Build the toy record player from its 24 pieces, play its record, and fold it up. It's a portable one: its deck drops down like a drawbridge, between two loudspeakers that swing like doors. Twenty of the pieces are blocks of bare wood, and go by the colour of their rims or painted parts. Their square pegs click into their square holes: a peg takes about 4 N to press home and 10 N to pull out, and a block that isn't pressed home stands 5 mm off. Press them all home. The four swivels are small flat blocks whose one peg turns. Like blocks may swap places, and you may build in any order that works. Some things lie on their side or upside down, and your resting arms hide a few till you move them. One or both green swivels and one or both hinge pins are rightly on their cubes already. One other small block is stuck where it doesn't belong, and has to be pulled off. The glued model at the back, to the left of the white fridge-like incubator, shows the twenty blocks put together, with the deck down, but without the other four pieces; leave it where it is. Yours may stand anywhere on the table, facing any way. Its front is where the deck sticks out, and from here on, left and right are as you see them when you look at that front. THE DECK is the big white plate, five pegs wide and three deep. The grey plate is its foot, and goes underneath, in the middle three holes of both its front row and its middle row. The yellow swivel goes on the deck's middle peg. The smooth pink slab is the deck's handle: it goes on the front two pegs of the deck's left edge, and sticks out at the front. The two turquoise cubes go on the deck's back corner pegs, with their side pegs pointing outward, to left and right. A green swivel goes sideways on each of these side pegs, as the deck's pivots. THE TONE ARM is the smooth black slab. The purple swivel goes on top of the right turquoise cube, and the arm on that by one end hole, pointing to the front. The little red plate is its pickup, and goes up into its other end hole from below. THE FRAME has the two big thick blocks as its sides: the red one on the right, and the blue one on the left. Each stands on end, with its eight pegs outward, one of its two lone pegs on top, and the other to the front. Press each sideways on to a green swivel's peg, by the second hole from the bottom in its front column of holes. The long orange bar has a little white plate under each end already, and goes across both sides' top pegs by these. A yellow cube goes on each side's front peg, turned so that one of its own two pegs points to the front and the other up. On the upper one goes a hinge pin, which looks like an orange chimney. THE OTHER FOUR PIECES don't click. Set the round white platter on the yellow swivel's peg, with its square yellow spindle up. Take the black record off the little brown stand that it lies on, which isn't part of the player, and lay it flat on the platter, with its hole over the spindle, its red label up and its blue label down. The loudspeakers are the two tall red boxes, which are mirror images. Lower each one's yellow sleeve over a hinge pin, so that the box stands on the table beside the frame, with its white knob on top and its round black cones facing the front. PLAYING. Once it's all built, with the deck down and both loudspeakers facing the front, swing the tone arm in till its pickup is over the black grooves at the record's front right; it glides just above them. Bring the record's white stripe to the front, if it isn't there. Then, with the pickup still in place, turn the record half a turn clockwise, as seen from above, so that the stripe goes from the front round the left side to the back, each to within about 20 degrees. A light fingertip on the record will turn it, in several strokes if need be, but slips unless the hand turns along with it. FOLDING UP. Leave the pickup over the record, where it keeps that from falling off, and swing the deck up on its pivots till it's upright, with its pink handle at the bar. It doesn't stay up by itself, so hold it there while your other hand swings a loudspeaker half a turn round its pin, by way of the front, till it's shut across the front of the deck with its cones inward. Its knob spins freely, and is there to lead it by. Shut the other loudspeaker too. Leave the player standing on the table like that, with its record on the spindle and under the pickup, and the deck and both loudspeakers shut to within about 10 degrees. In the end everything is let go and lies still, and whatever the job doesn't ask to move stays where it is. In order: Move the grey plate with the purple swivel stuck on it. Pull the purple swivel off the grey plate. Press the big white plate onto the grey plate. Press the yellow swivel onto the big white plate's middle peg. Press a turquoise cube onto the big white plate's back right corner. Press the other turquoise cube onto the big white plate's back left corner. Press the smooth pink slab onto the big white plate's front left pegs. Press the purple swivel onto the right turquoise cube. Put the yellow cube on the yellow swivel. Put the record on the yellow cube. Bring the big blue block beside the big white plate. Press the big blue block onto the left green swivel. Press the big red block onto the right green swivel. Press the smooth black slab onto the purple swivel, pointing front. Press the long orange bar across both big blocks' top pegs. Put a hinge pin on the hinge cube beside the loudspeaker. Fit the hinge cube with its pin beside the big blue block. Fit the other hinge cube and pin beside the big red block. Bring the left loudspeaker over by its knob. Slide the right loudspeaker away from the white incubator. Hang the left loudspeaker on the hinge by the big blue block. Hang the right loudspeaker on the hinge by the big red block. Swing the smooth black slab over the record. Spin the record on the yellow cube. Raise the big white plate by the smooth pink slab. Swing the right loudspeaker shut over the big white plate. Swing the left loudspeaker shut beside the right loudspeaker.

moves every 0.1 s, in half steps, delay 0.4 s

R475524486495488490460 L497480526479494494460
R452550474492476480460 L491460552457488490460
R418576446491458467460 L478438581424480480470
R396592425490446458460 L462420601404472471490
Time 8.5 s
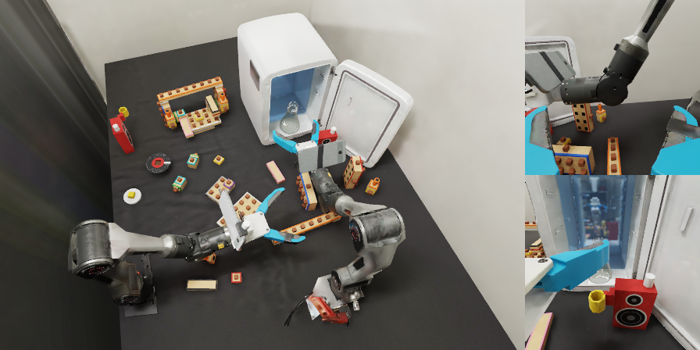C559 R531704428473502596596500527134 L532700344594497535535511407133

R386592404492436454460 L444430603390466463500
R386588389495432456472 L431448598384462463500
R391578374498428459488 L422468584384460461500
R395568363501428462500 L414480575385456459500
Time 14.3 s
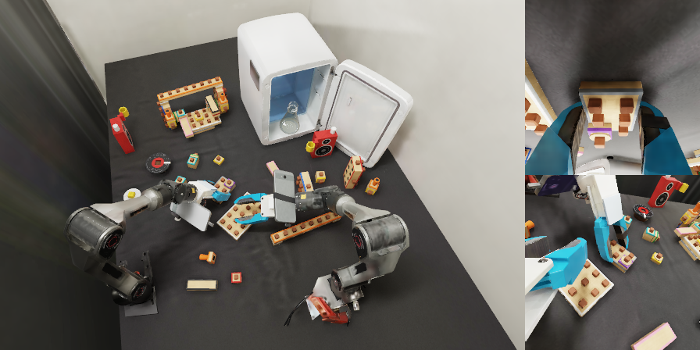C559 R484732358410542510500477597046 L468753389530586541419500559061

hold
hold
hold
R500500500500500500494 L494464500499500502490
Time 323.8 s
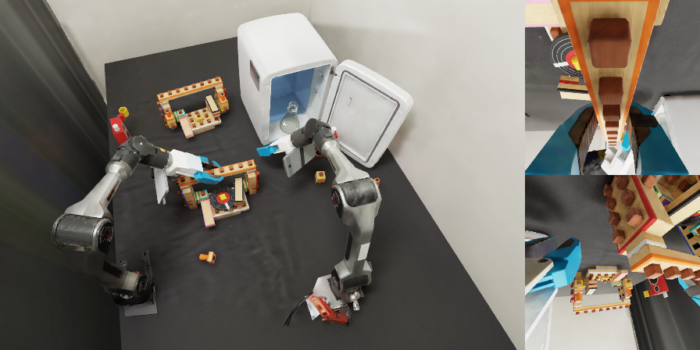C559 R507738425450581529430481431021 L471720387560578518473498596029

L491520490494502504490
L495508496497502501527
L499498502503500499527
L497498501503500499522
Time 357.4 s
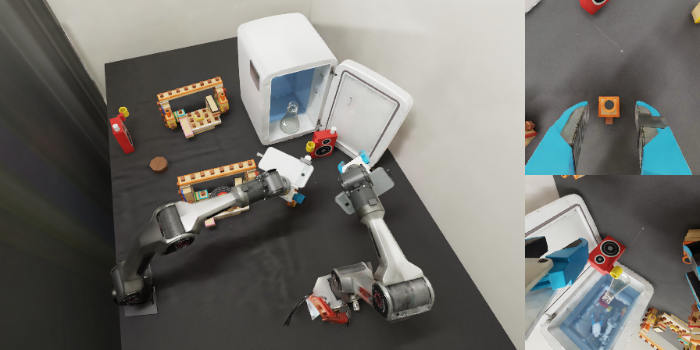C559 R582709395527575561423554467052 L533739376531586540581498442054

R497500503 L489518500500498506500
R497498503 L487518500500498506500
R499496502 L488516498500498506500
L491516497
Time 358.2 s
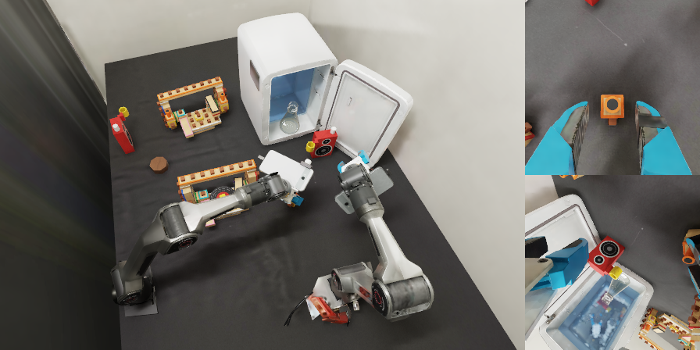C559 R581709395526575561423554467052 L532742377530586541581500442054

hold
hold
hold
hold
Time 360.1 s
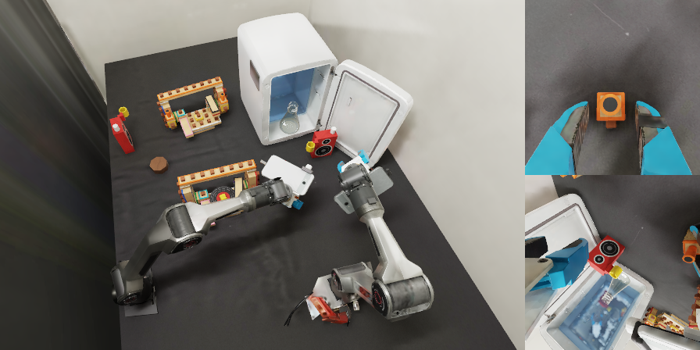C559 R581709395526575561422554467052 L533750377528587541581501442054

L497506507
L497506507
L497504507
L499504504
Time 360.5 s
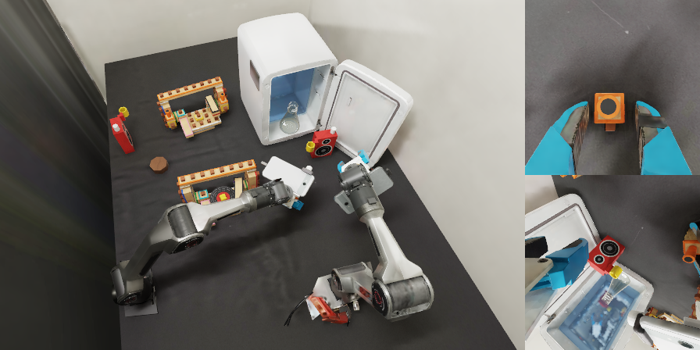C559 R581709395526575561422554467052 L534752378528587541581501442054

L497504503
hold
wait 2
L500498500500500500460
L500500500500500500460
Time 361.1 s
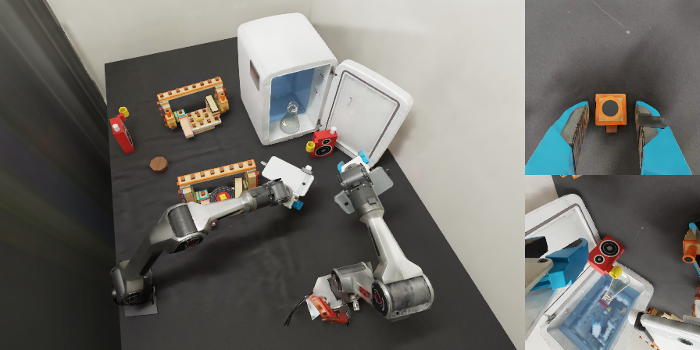C559 R581709395526575561422554467052 L534752378528587541581501442054

L500498500500500500460
L500500500500500500471
L500500500500500500471
L500498500500500500471
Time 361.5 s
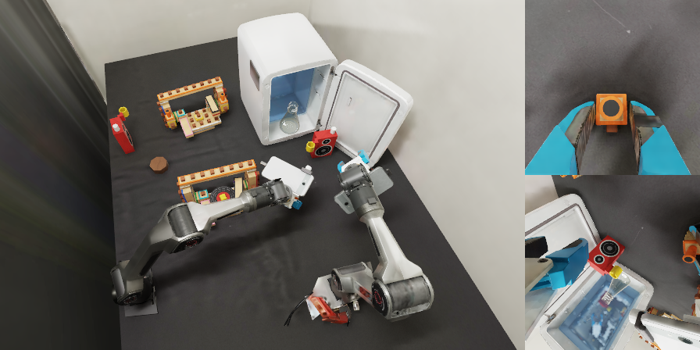C559 R581709395526575561422554467052 L534752378528587541581501442029

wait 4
R466514487493484497506 L498466499
R435528474487470495506 L496430499
R397550455477454493500 L482388491500492494490
R376572437469446493500 L472356483500484487490
R367586421464442493500 L447344476501474481490
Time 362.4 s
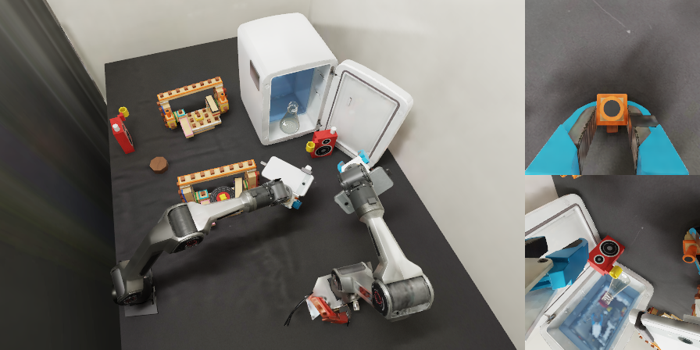C559 R581709395526575561423554466054 L533752378528587541581501442029

R365588411462444494500 L430344472500466477490
R368588402462448494500 L401370463498458478490
R372588397462452494500 L380398455494454481490
R379590391462458492500 L361442450492450486490
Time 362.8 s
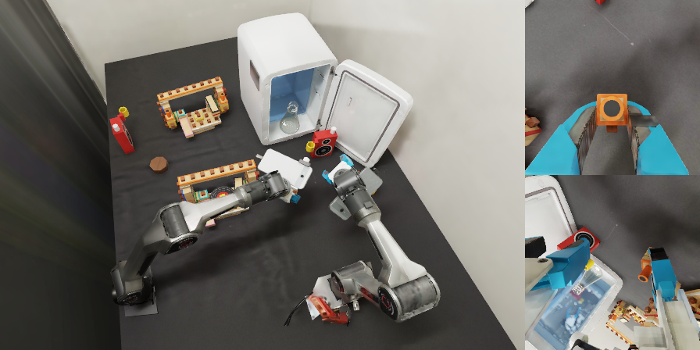C559 R562717389511582557438550440057 L529734377528586543585498448029

R383590384460464492500 L351472448493448491490
R388586381464476489500 L347506452493450495490
R391582380468486488500 L348530454492452499490
R391568393478504490500 L353552460493456502490
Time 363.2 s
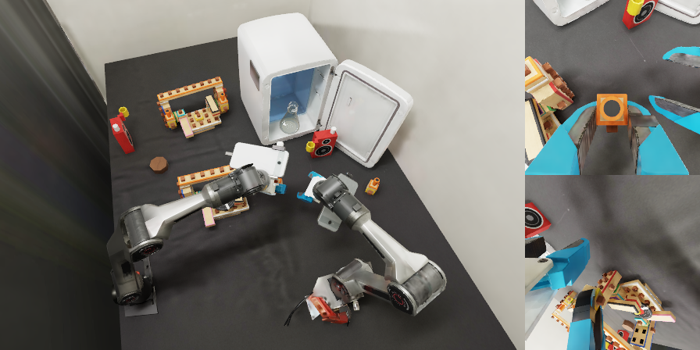C559 R536729373496591541462536415057 L508714371525583549596487475029

R388558405488520491500 L356564463493458506490
R378542427504542501500 L360574469497462509490
R370528449518558509500 L363578472498466512490
R361506478528572528500 L371576480497470514490
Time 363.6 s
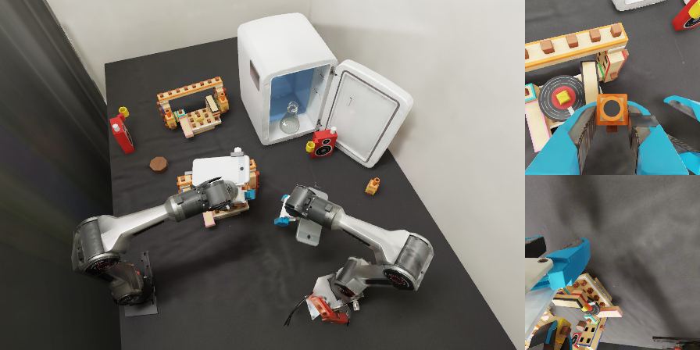C559 R518740358497596527472525407057 L486718364513585551599486498029

R355488495536580541500 L384572484498474512490
R363470513535580554500 L403560498498482510490
R368458521533576561500 L418550508498486510490
R394456531526566561500 L449528523500494506490
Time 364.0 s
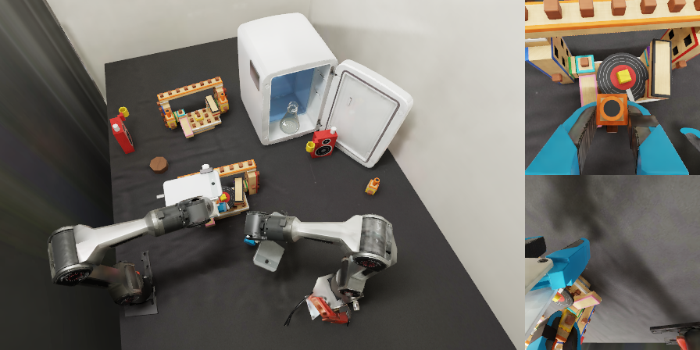C559 R491745347496594534442526423057 L460733358494587549598496520029

R410456535523556558500 L472510534
R446482537518540539500 L490502528
R471508538513528522500 L496500516
R492516527510514508500 L500500506
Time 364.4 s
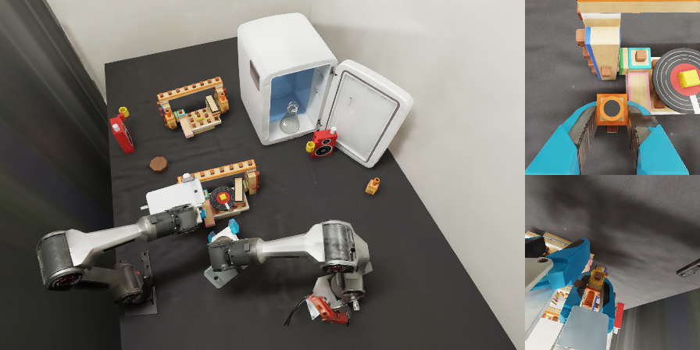C559 R469739349484583553410510457057 L447740359485587547596501529029

R501514515506506500500
R505506508
R510504508
R510506508504502495500
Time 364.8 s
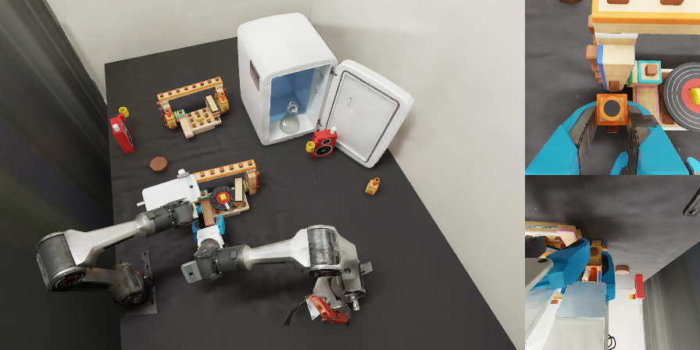C559 R462739353480578560404498471057 L446740362486587547596500529029

R510506508504502495500
R511504506
R509502505
R509502503
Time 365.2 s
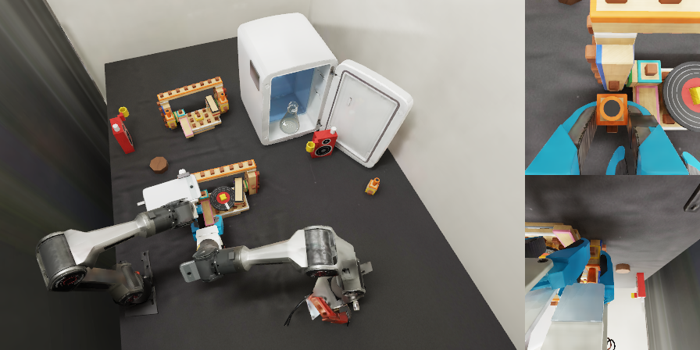C559 R462739353480577560404498471057 L446740362486587547596501528029

R507502503
R504500500
hold
hold
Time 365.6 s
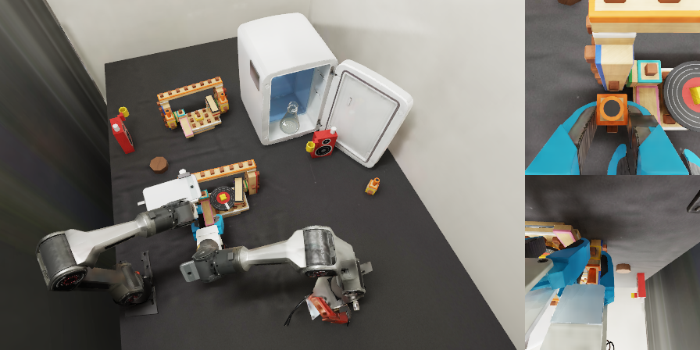C559 R462739354481577561404499471057 L446740362485587547596501528029

hold
hold
hold
R499514504
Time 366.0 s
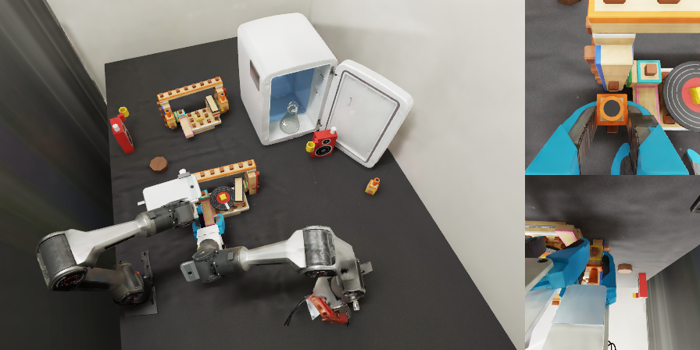C559 R463739354482577562404500472057 L446740362486587547596501528029

R497526509
R494534511
R491536512
R491530512
R491528512
R490522509
R491518507
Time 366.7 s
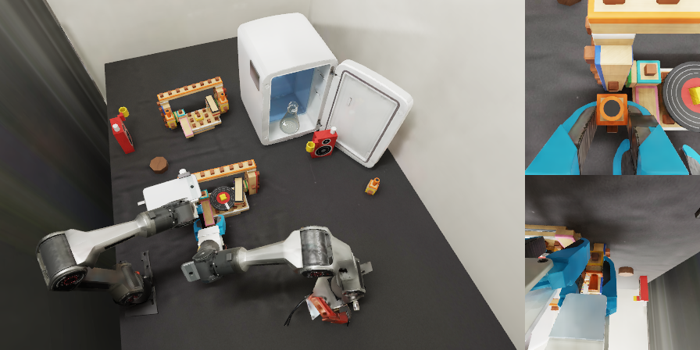C559 R463744355483577562404501472057 L446740362486587547596501528029

R492510505
R492506504
R495502502
R495502502
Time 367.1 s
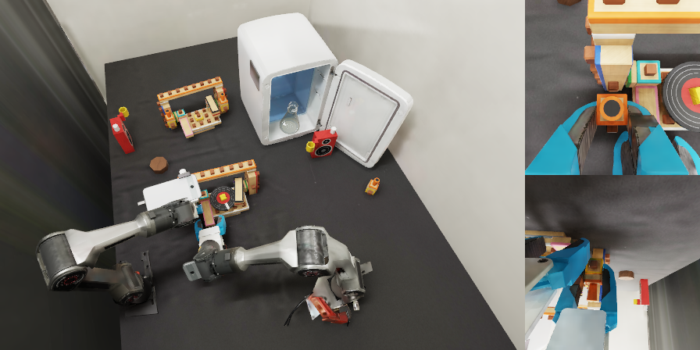C559 R463748356483577562404501472057 L446740362486587547596501528029

R495502502
R495500502
R496500500
hold
R498500499500498500460
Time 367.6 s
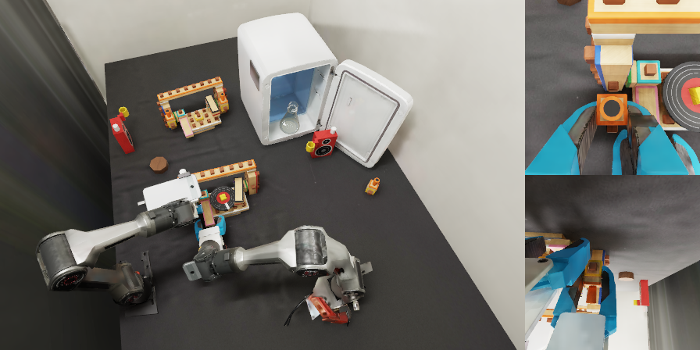C559 R462748357483577562404501472057 L446740362486587547596501528029

R500500500500498500460
R500500500500500500460
R499498502500500500471
R499498502500500500471
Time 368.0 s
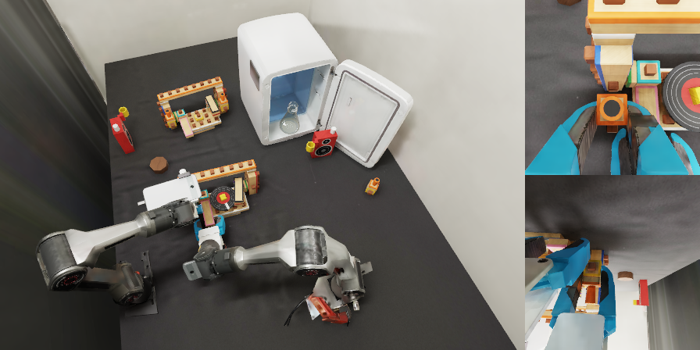C559 R462748357482577561404500472037 L446740362486587547596501528029

R500498500500500500471
hold
hold
hold
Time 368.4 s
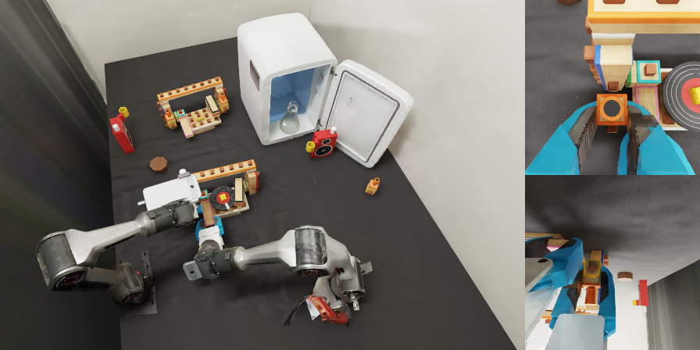C559 R462748357482577561404500471030 L446740362486587547596501528029

hold
L500500504498498499490
L500496511
L500498511
L500500506
L499502502
L501502503
L500500504
L500500506
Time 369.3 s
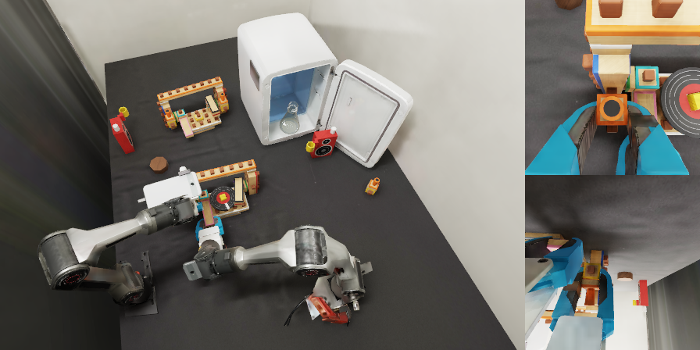C559 R462748357482577561404500471030 L446740364485587547596501528029

L500498506
L500498506
L500498504
hold
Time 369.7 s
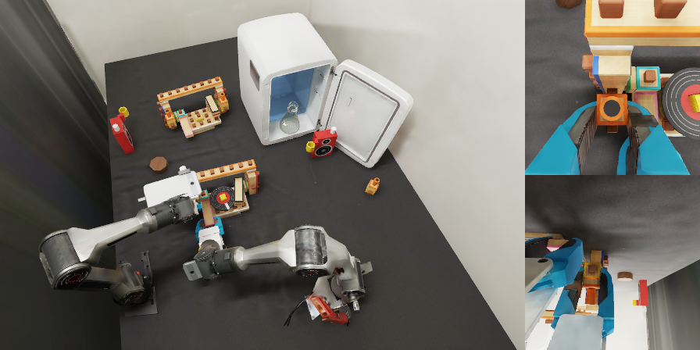C559 R462748357482577561404500471030 L446740364485587546596501528029

hold
hold
hold
L500498506
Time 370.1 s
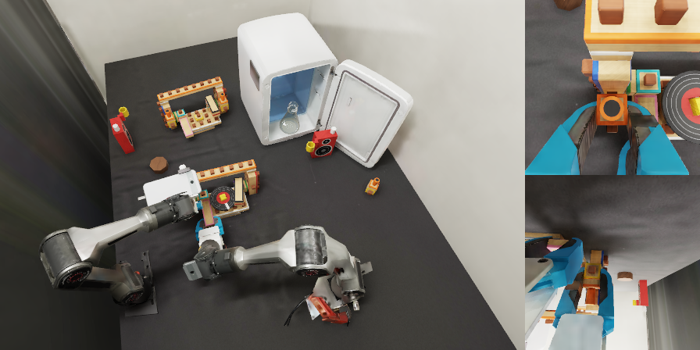C559 R462748357482577561404500471030 L446740365485587546596501528029

R500500500 L498500510
R498506489497498501490 L493496523504502501490
R496510477496496500490 L489494534507504505490
R492516469494494500490 L486490544509506505490
R491520462492494499490 L483488551512506507490
R490524453489492500490 L482486555514506507490
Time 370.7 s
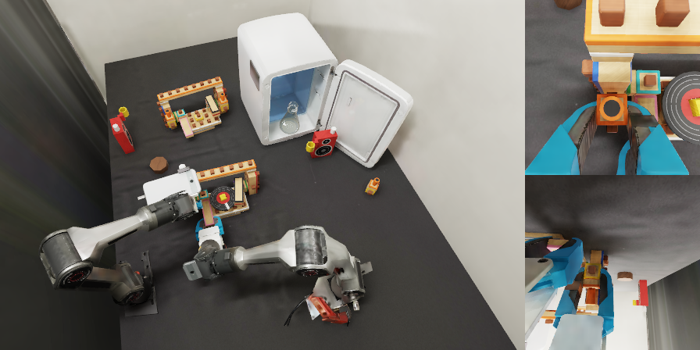C559 R462748357482577561404500471030 L446740366486588546596501529029

R488528442487490500490 L479482563516504508490
R488526442489490500490 L480482559514504507490
R488526442489490500490 L481482557514504507490
R488526440490490498490 L480482552514502507490
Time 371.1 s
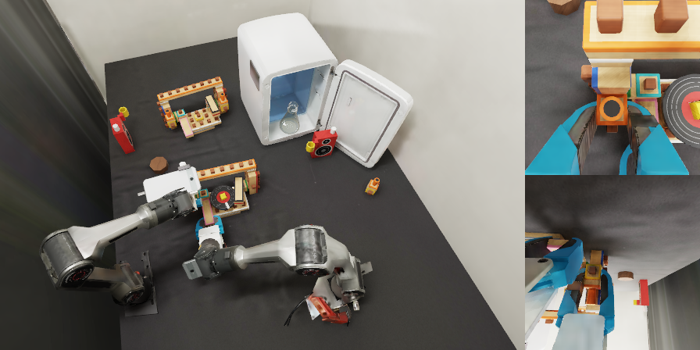C559 R462748358482577561404500472030 L445740368486587546597501526029

R489526438488490498490 L479482550514502507490
R490526436490490498490 L479482550514502507490
R488526436490490498490 L480482548514502507490
R497512467496496499490 L494494504506496502490
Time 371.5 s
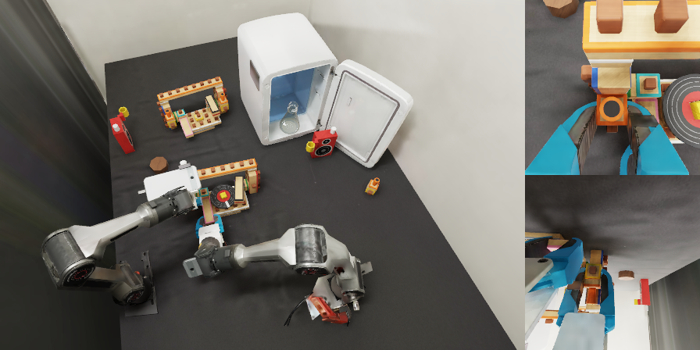C559 R462748359482577561404499472030 L445740369486587547597502525029

R505496498503500499490 L508504460497492497490
R504498495 L506502466499494497490
R503500493 L501500475
R502500494 L501500481
R502500494 L502500484
R502500494 L502500484
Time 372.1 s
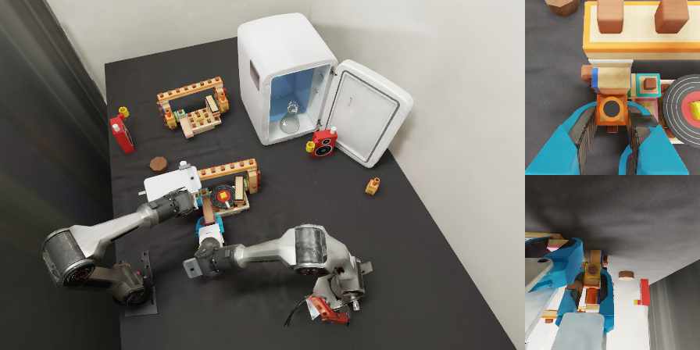C559 R462748358482577561404500472030 L446740368485587547596501527029

R502500494 L502500484
L500500487
L502500490
R503500503 L502500494
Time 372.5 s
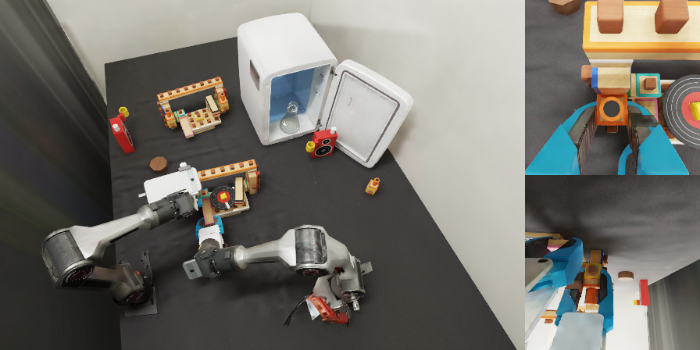C559 R462748357482577561404500472030 L446740367485587547596501528029

R502500505 L501500496
R502500505
R502500505
R502500505
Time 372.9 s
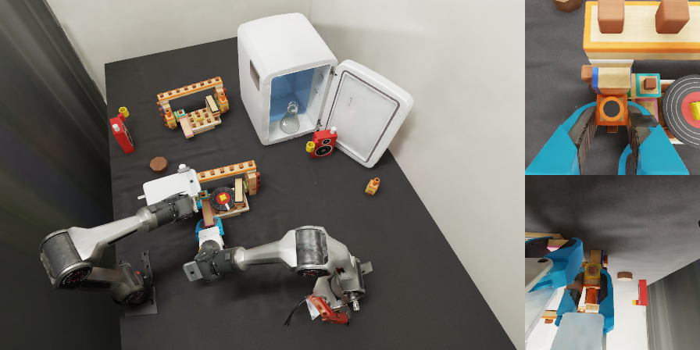C559 R462748356481577561404500471030 L445740366485587547596501528029

R502500505500502500527 L501498498498500499527
R500500504500502500527 L503500499498500499527
R500500504500500500523 L500500500500500500522
R497502497500498500505 L495500509
R493502489 L494500511
R493502489 L495500509
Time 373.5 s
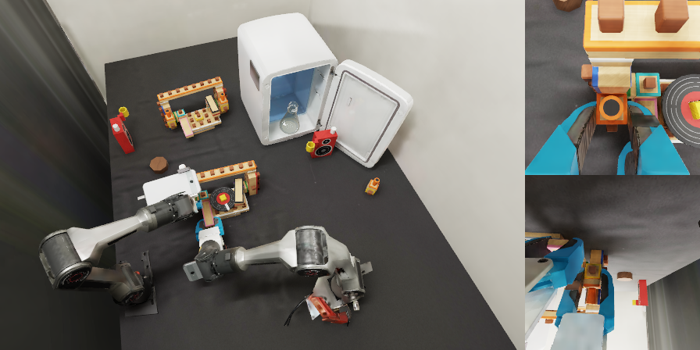C559 R463748358482577562404500473053 L447740364487588546596499528053

R495502492 L495500509
R496502494 L496502505
R496502494 L497502503
R496502494 L497504501
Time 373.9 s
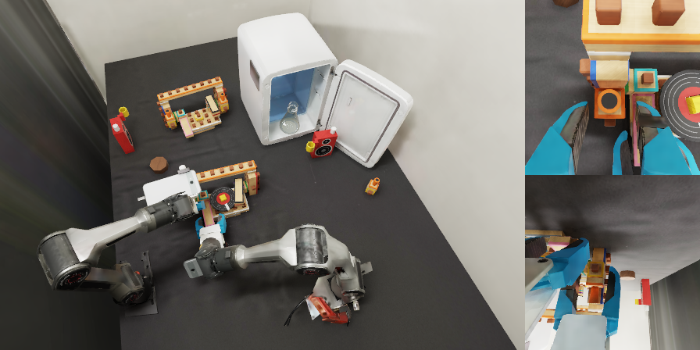C559 R463748358482577562404500473055 L446740365487588546596500528054

R498502495
R498502495
hold
hold
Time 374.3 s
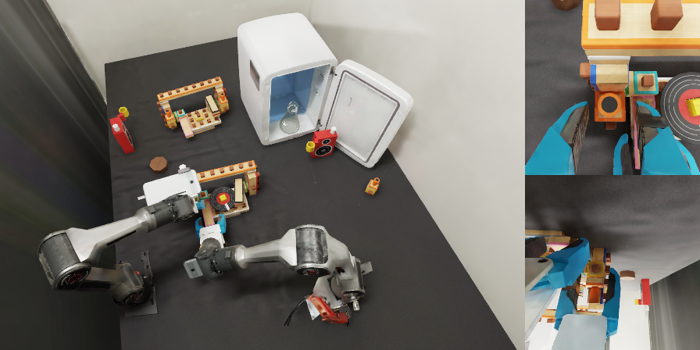C559 R463748358482577562404500473055 L446740365486587547596500527054

hold
hold
R498470478498494499500
R495440457494488500500 L499500502
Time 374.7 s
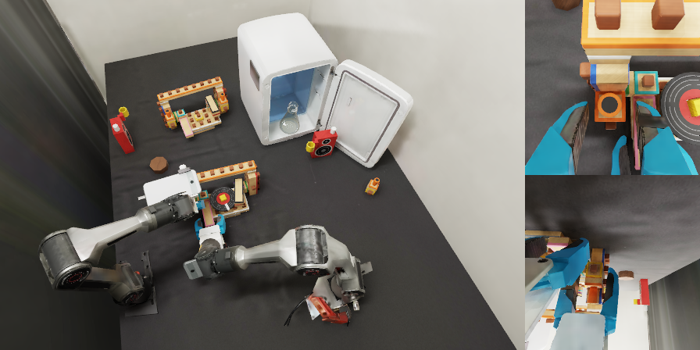C559 R462748358482577562404500472055 L446740365486587547596500528054

R475414418485470505500
R457398392478454509500
R451392375476442512500
R446390369479436516500
R451384369483436522500
R453378369486436525500
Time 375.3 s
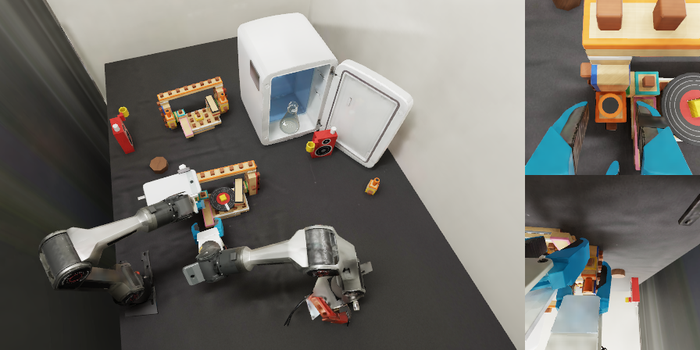C559 R460738347473580553408496460055 L446740365486587547596500528054

R462368373490438528500 L509472486498498495500
R470362376493438530500 L519442473497496490500
R480354382496440533500 L550454429485472467500
R488350384497442537500 L580478389472450443500
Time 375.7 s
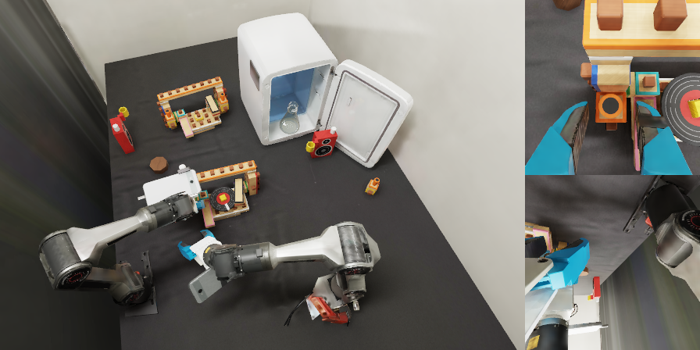C559 R452719325449581528431481430055 L446740365486587547596500528054

R496344390500446540500 L605498362458428429500
R504340393502448541500 L618502354450418424500
R515334403503454544500 L622498358451416432500
R520328413504458546500 L624494363453418444500
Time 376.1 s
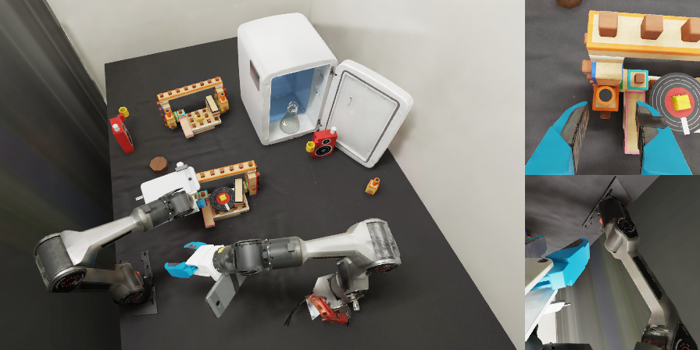C559 R450698307431572506460469414055 L454734356496592538589486544054

R525318433503466548500 L570512432490476488500
R528310448505472551500 L516528502524532528500
R533306468503480550500 L474530563544572555500
R538304478503486550500 L456520590551584564500
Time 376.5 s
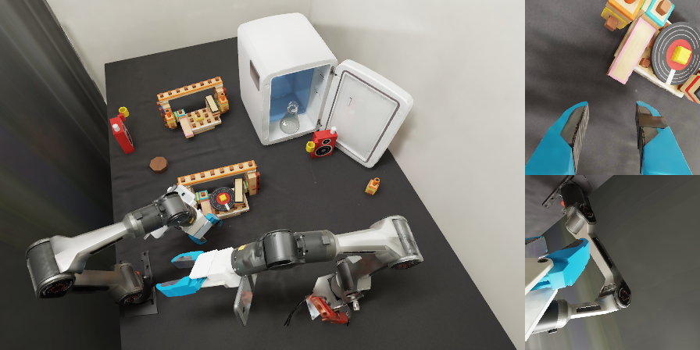C559 R452678293420559490486466407055 L471734337514597519558477578054

R547306490501492549500 L450512588541578562500
R552310498501494549500 L447510578533568561500
R562314506499496549500 L454518560519544546500
R569316511501498548500 L460524545512526532500
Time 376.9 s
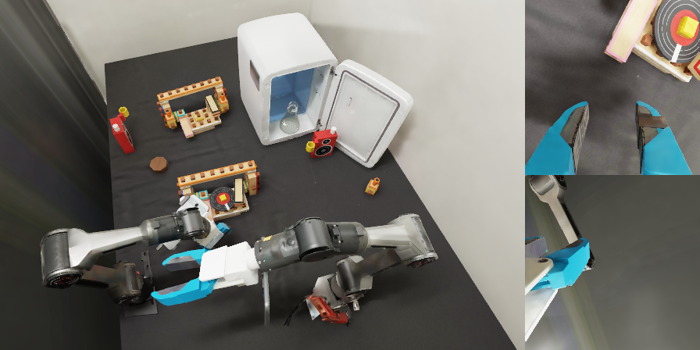C559 R456651287410538481506467406055 L471739341501595532579479558054

R579320512500498547500 L471522521504512518500
R588322516500500547500 L484514509501506509500
R596330517500500547500 L493508502
R604334520500500547500 L496506500
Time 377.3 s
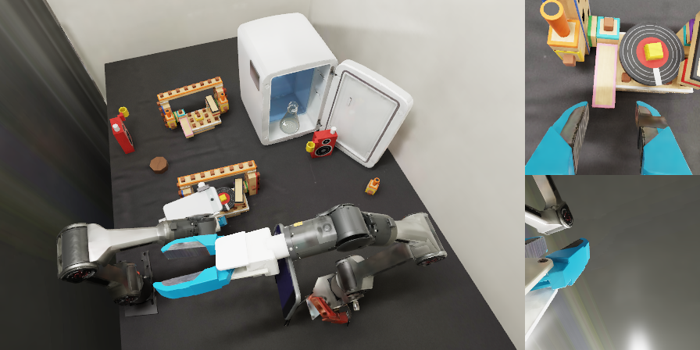C559 R466622287403514478517470406055 L463742352488587547596498529054

R611342522500502547500 L494506498
R619346523500502547500 L494506498
R627354526500502545500 L494504498
R631360526500502545500
